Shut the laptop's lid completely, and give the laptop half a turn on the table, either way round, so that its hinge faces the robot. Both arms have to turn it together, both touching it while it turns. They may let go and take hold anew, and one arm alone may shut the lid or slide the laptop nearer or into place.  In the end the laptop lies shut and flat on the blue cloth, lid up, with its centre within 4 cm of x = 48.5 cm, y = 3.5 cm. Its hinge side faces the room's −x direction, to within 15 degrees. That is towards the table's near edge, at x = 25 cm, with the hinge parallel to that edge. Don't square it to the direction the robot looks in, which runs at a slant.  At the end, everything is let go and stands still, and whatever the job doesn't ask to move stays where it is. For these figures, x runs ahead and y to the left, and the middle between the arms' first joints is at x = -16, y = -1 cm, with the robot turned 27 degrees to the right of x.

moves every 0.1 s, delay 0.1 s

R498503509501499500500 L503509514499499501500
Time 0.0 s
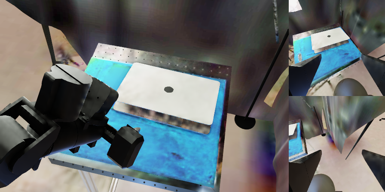C553 R582622254548565560578500437086 L487624331551564557576498435086

R496508518501498501500 L507518529498498502500
R494510524 L510527542496497503500
R494509526501498501500 L511530547496497503500
R493511528501498502482 L512534553496496504483
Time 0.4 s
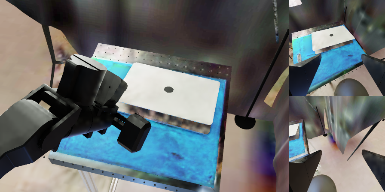C553 R580625262546564561579501439086 L490634346546569556579498439086

R493511530502497502482 L514537555496496504483
R492513532502497502494 L514540556495496504495
R492513533502497501508 L513540556495496504507
R491514535502497502500 L512542555495496505500
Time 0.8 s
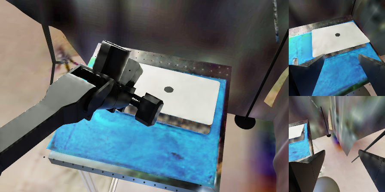C553 R577631275541564565582505443067 L496650367538576553582498443069

R491514537502497502500 L512543553495496505500
R490515540502496502500 L511542546495496504500
R490516540502496501500 L509539540496496503500
R491516540503497501500 L507535529497497503500
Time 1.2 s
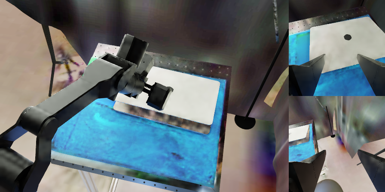C553 R573637291537563568584509447068 L500668386531581550585500448067

R491516540503497502500 L504533521498497502500
R491516540503497502500 L502527509
R490517540502496502500 L501524502
R490517539502496502500 L501520499
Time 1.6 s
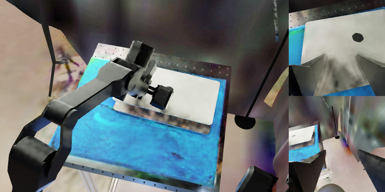C553 R569644307532561572586512451068 L501679390528583549587501450067

R490518539502496502500 L500519499
R490518540502497502500 L500514499
R490518540503497502500 L502511499
R490518539503496502500 L501509500
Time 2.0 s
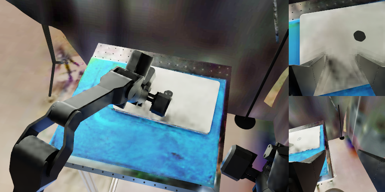C553 R565652323527560575588516455068 L501686389528583549587501450067

R490520539502496502500 L501509500
R491519537502496501500 L500506500
R491519536502497501500 L500508499
R491519534503497502500 L499499502500499499500
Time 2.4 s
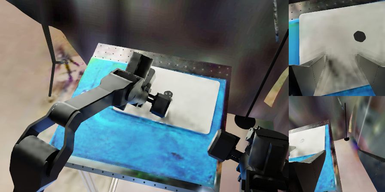C553 R561661338522558578590519461068 L501686390528582550587501450068

R492518532503497502500 L498490505500498496500
R492518528502497502500 L495481520502495492500
R493518526501497501500 L491473536505493488500
R493517523501497501500 L488477546506492487500
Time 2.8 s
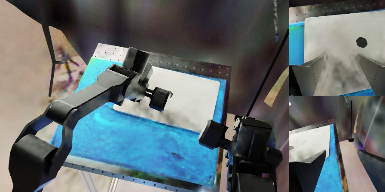C553 R558669349517557581591523464068 L499680397532578554590494456068

R494516521502498501500 L487485548506492487500
R495516518501498501500 L487493547505492488500
R496516516501498501500 L488497546505493488500
R497514512 L491504537504494490500
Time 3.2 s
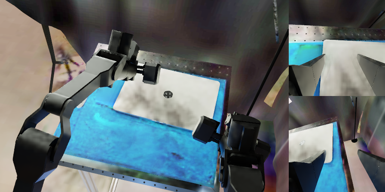C553 R556676357514556582591525467068 L494677417537568564592481466068

R496513510501498500500 L493509528504495491500
R498507506 L497507514502498495500
R500502502 L499502505
hold
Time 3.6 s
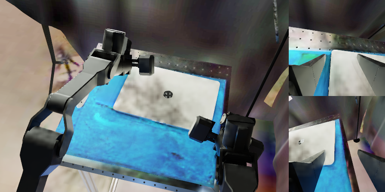C553 R555679359512555583592526469068 L492680424539563567592474470068

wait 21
R498502500
hold
hold
hold
hold
hold
hold
hold
L501506500
R500499500 L502512501500500501500
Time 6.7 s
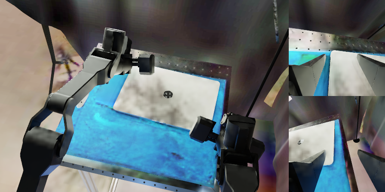C553 R555679359512555583592526469068 L492680424540562567592475469068

L503513500
L503511500499500501500
R501499500 L506507498
L507504498
